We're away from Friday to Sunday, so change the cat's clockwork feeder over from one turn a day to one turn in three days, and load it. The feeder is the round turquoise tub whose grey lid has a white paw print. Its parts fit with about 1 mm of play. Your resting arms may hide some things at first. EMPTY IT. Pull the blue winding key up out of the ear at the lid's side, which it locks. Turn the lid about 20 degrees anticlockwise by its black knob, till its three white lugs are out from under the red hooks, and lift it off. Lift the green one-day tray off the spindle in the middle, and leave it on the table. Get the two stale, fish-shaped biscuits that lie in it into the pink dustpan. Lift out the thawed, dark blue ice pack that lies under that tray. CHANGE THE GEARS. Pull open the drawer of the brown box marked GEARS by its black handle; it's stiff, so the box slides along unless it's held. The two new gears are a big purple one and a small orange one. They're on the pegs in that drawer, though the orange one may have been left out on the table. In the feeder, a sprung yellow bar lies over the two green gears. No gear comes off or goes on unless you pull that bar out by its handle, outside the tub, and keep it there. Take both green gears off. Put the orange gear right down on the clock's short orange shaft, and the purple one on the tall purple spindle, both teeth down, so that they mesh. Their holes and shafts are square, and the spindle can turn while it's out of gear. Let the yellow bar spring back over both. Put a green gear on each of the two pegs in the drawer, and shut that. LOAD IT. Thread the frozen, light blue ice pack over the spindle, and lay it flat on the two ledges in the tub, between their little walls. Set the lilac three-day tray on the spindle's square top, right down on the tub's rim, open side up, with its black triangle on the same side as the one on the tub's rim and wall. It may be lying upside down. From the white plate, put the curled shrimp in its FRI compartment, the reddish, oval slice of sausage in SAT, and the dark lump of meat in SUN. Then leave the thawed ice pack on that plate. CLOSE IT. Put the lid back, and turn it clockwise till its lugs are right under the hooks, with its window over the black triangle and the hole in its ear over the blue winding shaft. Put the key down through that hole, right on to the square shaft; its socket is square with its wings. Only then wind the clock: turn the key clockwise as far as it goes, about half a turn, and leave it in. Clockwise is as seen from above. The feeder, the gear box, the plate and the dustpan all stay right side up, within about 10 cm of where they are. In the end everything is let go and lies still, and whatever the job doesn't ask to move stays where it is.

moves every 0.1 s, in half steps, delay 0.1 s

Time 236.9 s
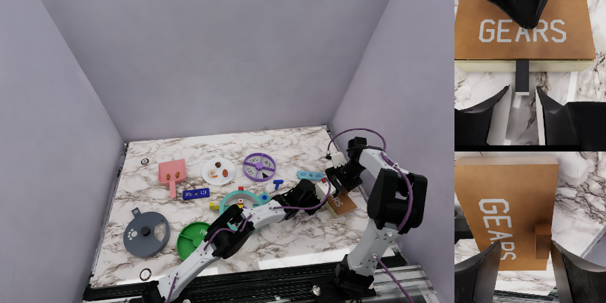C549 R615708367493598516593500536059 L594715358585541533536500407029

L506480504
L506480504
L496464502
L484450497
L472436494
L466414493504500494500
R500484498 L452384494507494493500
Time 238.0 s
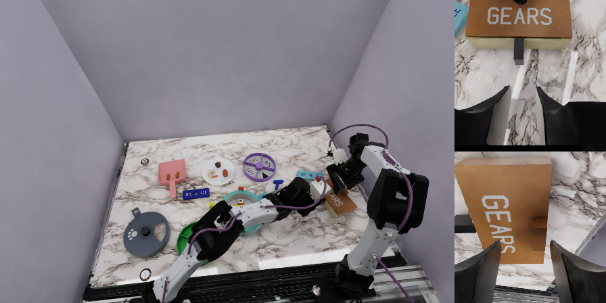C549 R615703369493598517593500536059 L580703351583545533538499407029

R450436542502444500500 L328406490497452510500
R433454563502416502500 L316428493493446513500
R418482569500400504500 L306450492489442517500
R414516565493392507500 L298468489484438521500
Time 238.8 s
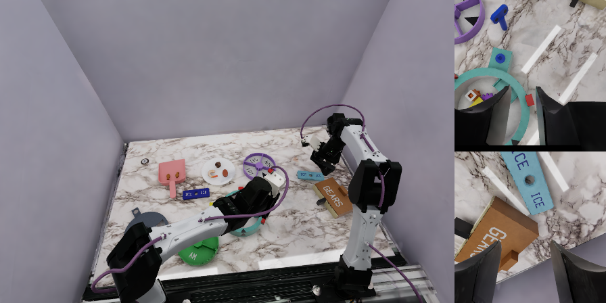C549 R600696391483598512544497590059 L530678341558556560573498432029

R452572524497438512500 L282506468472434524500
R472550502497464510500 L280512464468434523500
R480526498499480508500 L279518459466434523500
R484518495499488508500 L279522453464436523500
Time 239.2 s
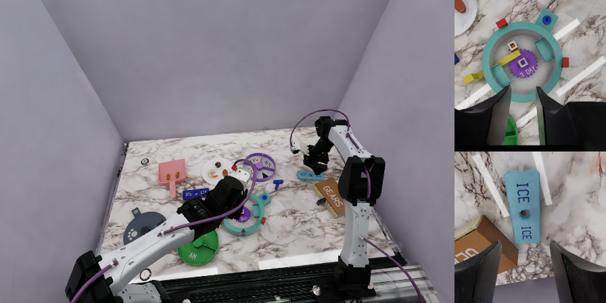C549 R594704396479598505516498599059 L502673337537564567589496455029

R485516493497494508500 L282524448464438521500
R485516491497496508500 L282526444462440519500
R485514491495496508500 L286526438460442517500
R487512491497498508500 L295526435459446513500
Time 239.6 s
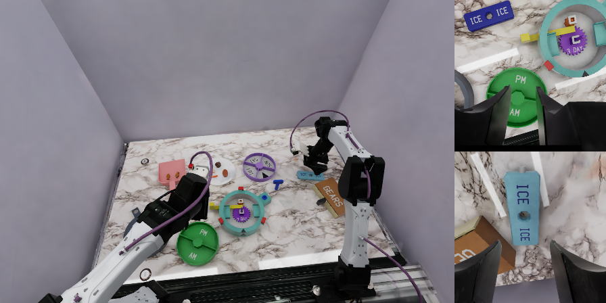C549 R593705396479598504513498599059 L471670333513573568599496486029

R490504497 L305524429459454509500
R494504498 L313520430459462507500
L321512433464468503500
R500496502 L333504438468474499500
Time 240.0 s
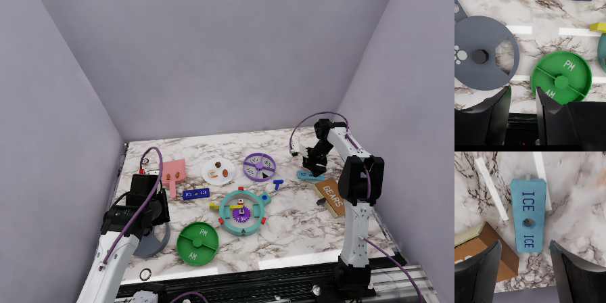C549 R592707395476597503512500599059 L438672326490582556598498521029

R502496500 L342502445470482497500
R502496500 L373506453472490496500
R502496500 L399506463476498494500
L448506476484508495500
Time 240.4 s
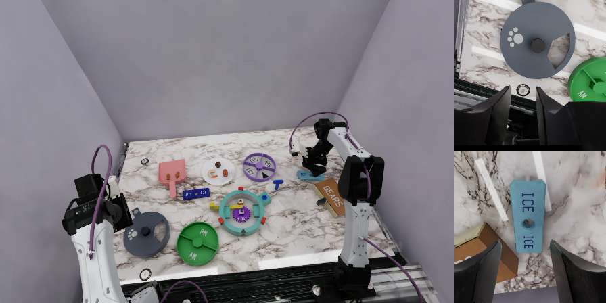C549 R592707395475597503512500599059 L411671318480588543591501542029

L481504486490512495500
R502496500 L501506490492512495500
L507504493494508496500
L505504492494506496500
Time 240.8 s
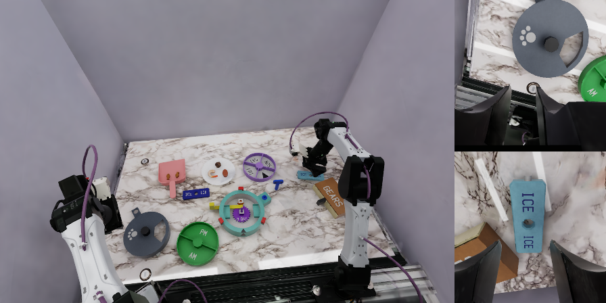C549 R592707395475597503512500599059 L407671317481589541592501539029

L503504492494504496500
L501504492494504498500
L499504494
L500504496
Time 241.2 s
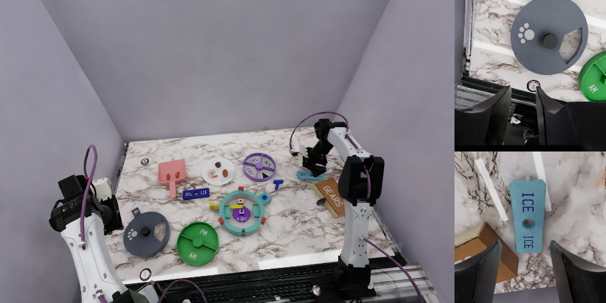C549 R592707395475597503512500599059 L407671316484590540593501537029

hold
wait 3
R502514502
R504530504
R502540504
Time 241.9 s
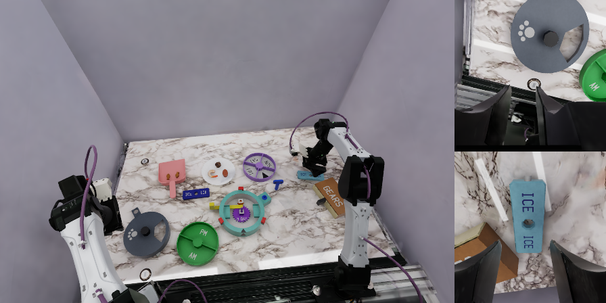C549 R592707395475597503512500599059 L407672316484591539593501537029

R504544504
R503542506
R503542506
R504542504
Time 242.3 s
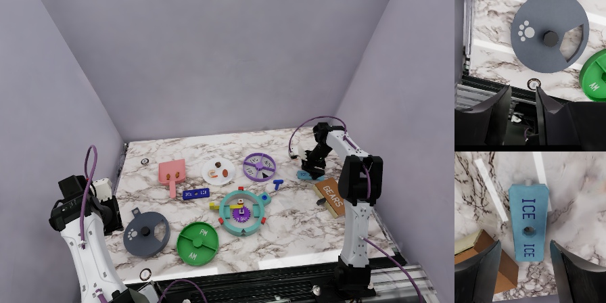C549 R592712395475597503512500599059 L407672316484591539593501537029

R502544502
R502538500
R502528500
R504520502
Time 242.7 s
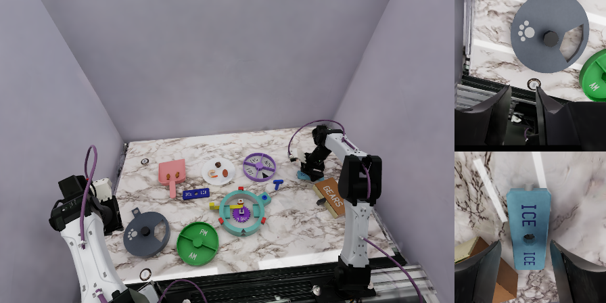C549 R592715395475597504512499599059 L407672316484591539593501537029

R502518500
R502518498
R502518498
R502516496
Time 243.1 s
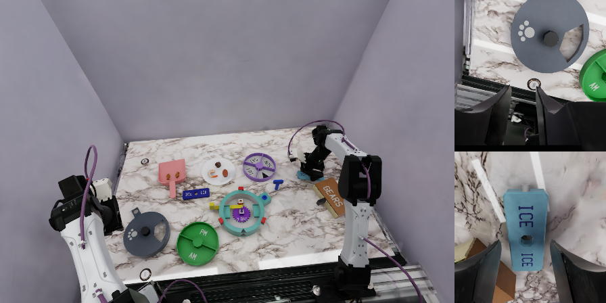C549 R592716395475597505512498599059 L407672316484591539593501537029

R502516496
R502514496
R502512496
R502510498
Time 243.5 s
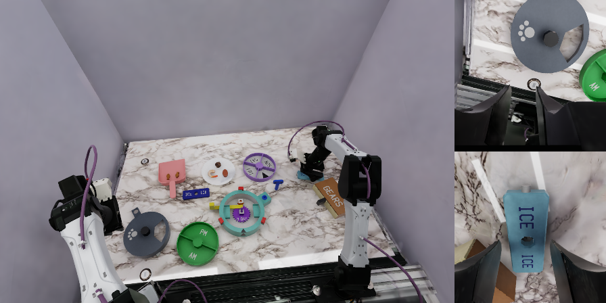C549 R592716395475597504512499599059 L407672316484591539593501537029

R502506498
hold
hold
hold
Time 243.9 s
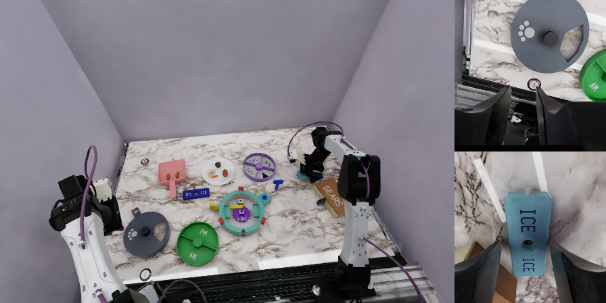C549 R592718395475597503512500599059 L407672316484591539593501537029

hold
R502498500500500500471
R502498500500500500471
R502498500500500500479
R502498502500500500488
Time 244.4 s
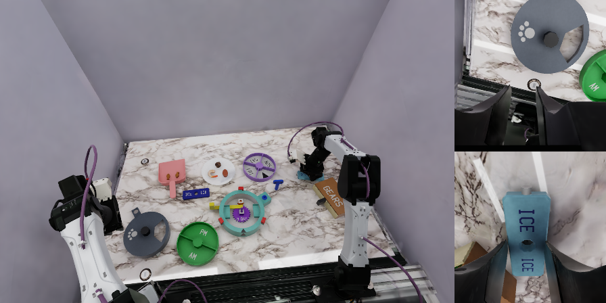C549 R592718395475597503512500599044 L407672316484591539593501537029

R500498502500500500488
R500498502500500500488
hold
hold
R500498504
R500498504
R500498504
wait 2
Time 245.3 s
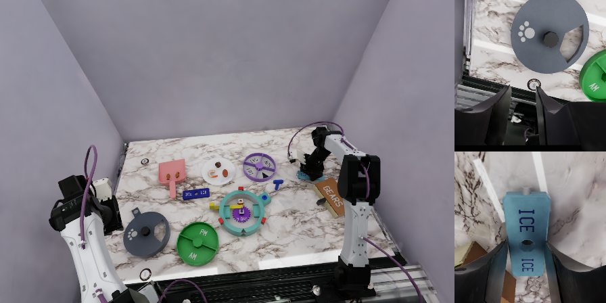C549 R592718395475597503512500599044 L407672316484591539593501537029

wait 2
R500474500
R498450500
R493422493502500504490
R485404487501500508490
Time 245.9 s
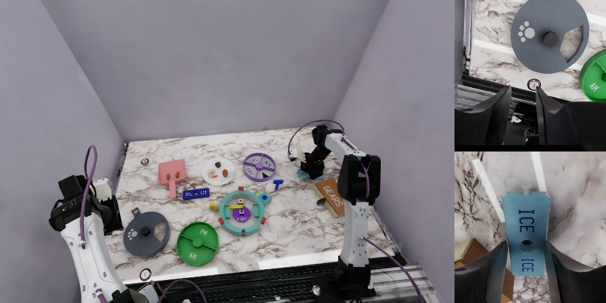C549 R592715396475597504512498599044 L407672316484591539593501537029

R472386472499498514490
R459362466500498518490
R433330456504496528490
R411308442507494537490
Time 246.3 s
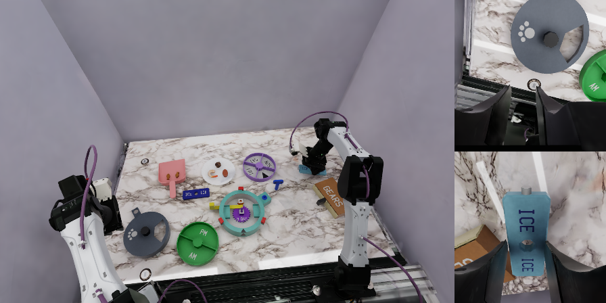C549 R591704396473596503512500599044 L407672316484591539593501537029

R382304424506492543490
R359314410504490547490
R338340396500490544490
R328364391496492542490
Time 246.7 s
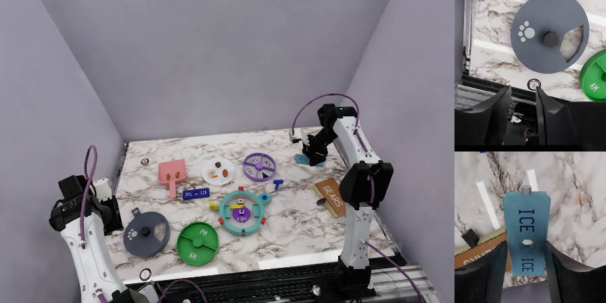C549 R578680390459591507508496600044 L407672316484591539593501537029

R323396387495494532490
R321420385492496523490
R323458385491498507490
R326480397496500498490
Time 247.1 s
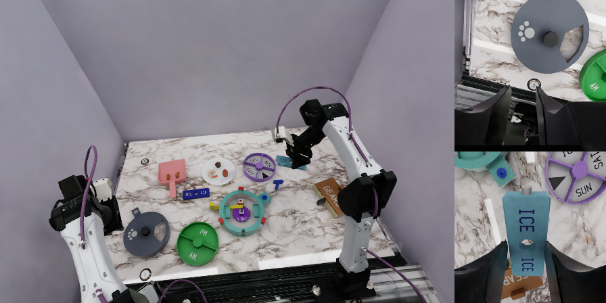C549 R552666374449586502500498600044 L407672316484591539593501537029

R339518408497502484490
R354544420502506474490
R375576433505510468490
R390604445507512464490
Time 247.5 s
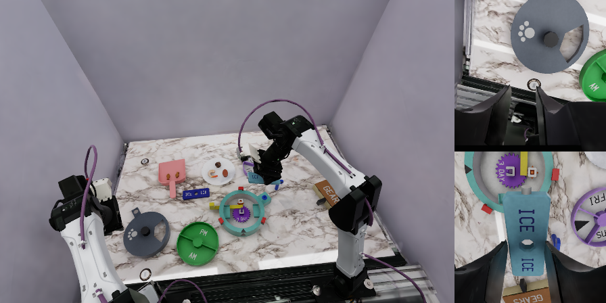C549 R525669358456590495491501600044 L407672316484591539593501537029

R417624465507514468490
R435632481506514472490
R458608493507514483490
R470578501509512491490
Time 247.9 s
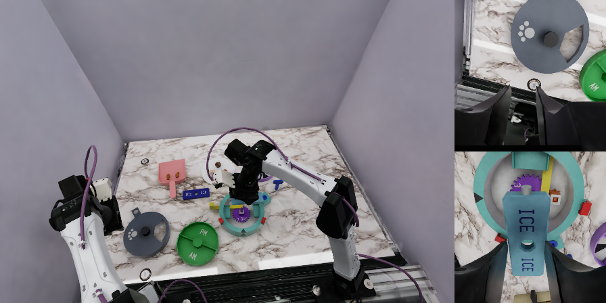C549 R512687348473596494490503599044 L407672316484591539593501537029

R476550504510510499490
R478538498508508503490
R484528495506506502490
R487518493504504502490
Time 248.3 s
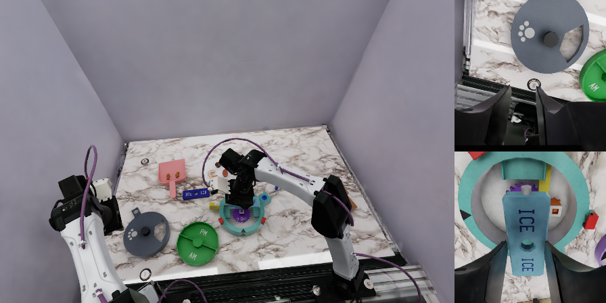C549 R510696349476597498494501600044 L407672316484591539593501537029

R490508497
R492504497
R496504496
R497504494
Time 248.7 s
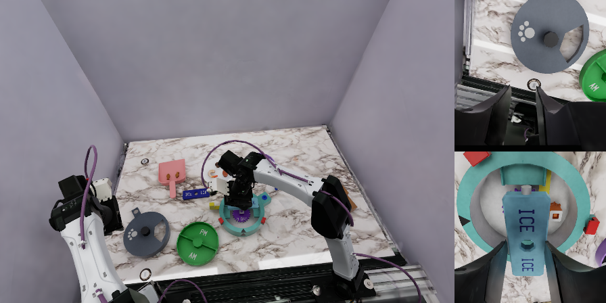C549 R509697349475597499495500600044 L407672316484591539593501537029

R499504494
R498500496
R498494498
R498490502
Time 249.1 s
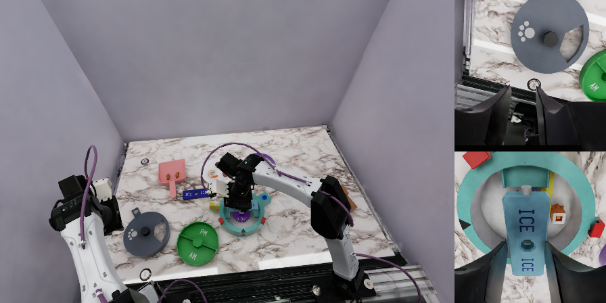C549 R509699348476597499496500600044 L407672316484591539593501537029

R500490502
R500490500
R500490500
R498492498
R497492494
R497498494
R496504496
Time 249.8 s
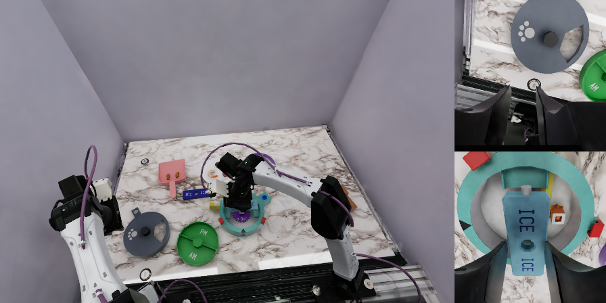C549 R508698348476597499496500600044 L407672316484591539593501537029

R498504498
hold
hold
hold
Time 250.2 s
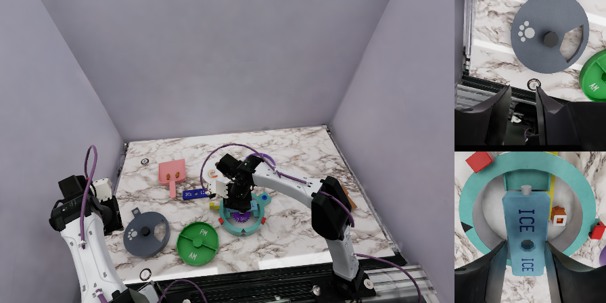C549 R508699347475597499496500600044 L407672316484591539593501537029

hold
R502506500
R502510500
R502512500
R500512500
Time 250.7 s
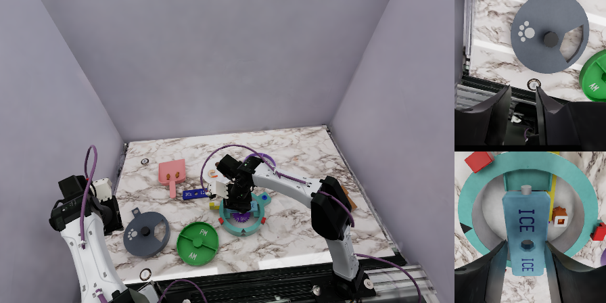C549 R508700347476597499496500600044 L407672316484591539593501537029

R498514502
R498518504
R498524504
R496530504
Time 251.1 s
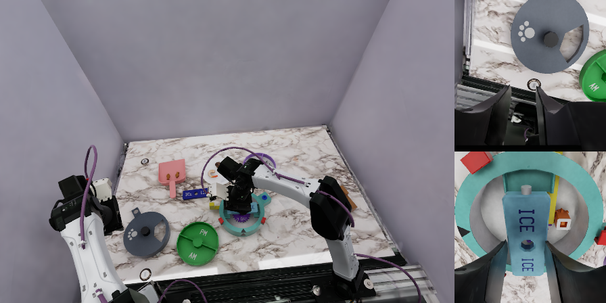C549 R508703347476597499496500600044 L407672316484591539593501537029

R496534504
R496536506
R496528506
R496520504
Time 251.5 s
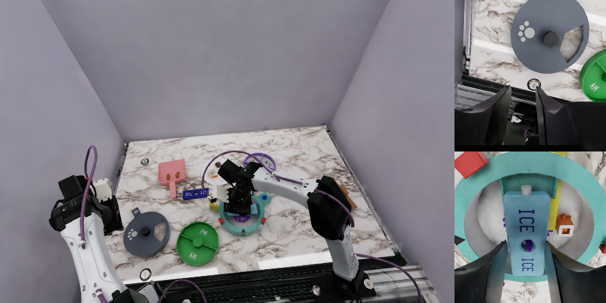C549 R508706347475597500496499600044 L407672316484591539593501537029

R498514504
R500514502
R500514500
R502514500
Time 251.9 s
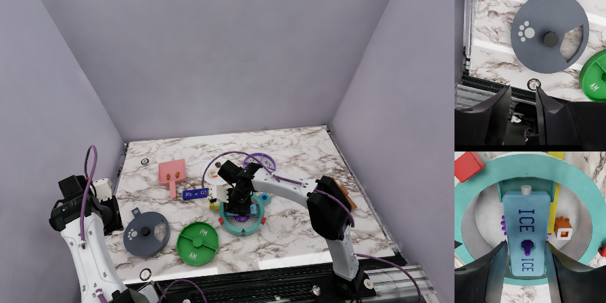C549 R508707347474597500496498600044 L407672316484591539593501537029

R502514500
R502514500
R502512500
R502512500
R502512500
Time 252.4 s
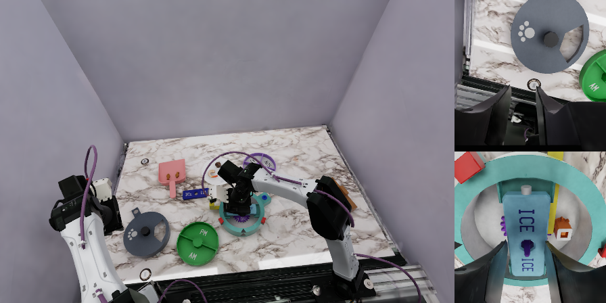C549 R508707347474597500496499600044 L407672316484591539593501537029

R500508500
hold
hold
hold
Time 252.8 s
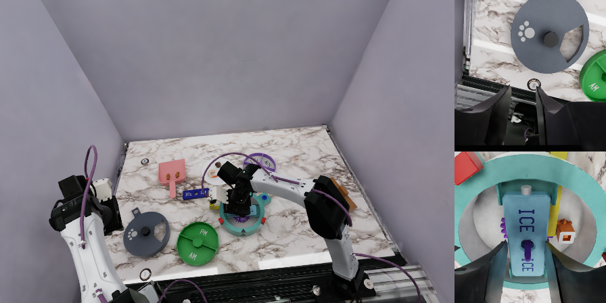C549 R508709347475597499496500600044 L407672316484591539593501537029

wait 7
R500498500500500502514
R500498500500500502513
R500498500500500502512
hold
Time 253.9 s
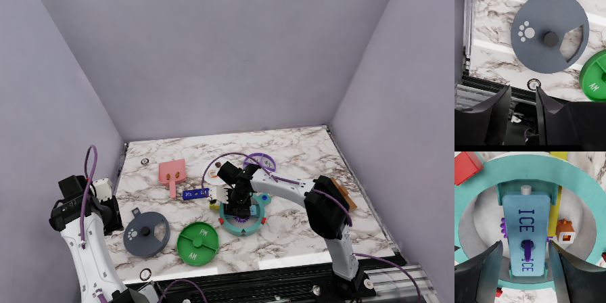C549 R508709347475597499496499600056 L407672316484591539593501537029

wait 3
R500478496
R500458496
R500438496
R500420500
R508406521502510504500
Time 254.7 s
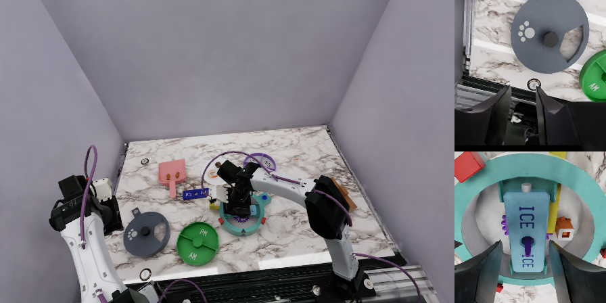C549 R508706347475597499496500600056 L407672316484591539593501537029

R523402538499522506500
R544406578499544512500
R563412612499564516500
R575436639500580518500
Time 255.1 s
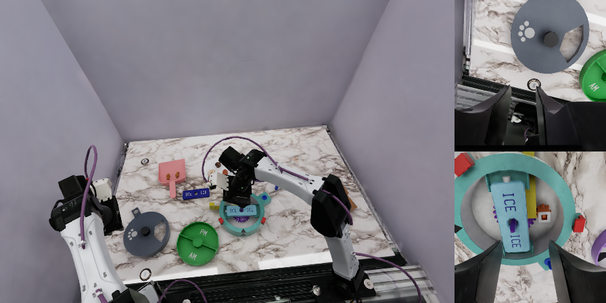C549 R509694355471596504506498600056 L407672316484591539593501537029

R574456647500590520500
R566490648502594520500
R560516652502596520500
R555536657508596519500
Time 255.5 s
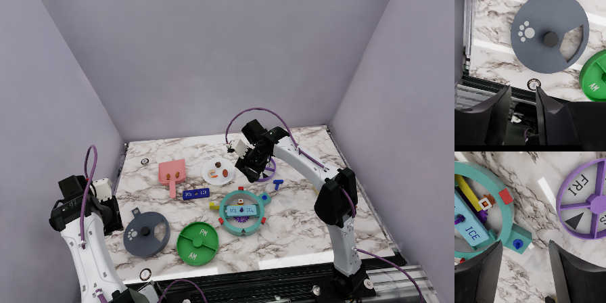C549 R522686378466592520547498588056 L407672316484591539593501537029

R554542669514596519500
R547554652519584516500
R539562638521572514500
R524562598519552510500
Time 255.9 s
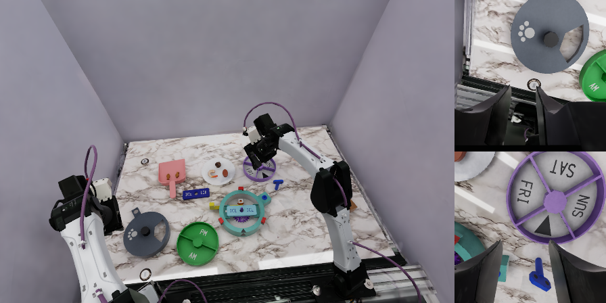C549 R531695398472589535579501561056 L407672316484591539593501537029

R512560569516534505500
R507546541510522503500
R503528530508514501500
R506516525506512501500
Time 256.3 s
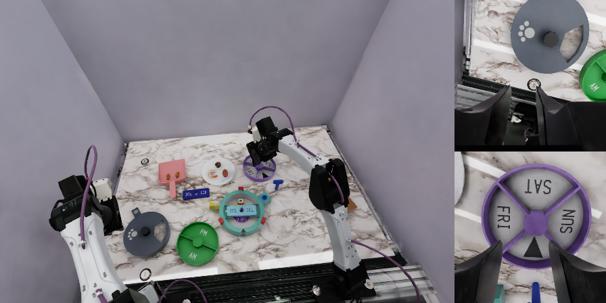C549 R532702406474586543587501549056 L407672316484591539593501537029

R506510519504510498500
R509512515504508498500
R509512515502508496500
R509512513502506496500
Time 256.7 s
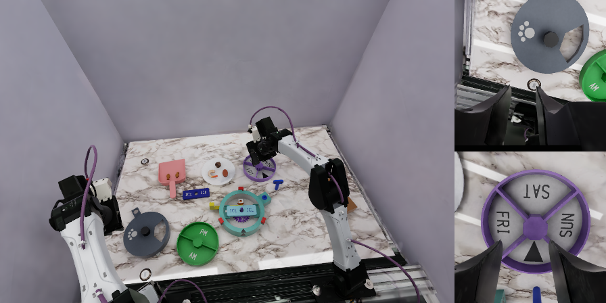C549 R532703408474585545588501547056 L407672316484591539593501537029

R507510509
R505504506
R501494506
R500488504
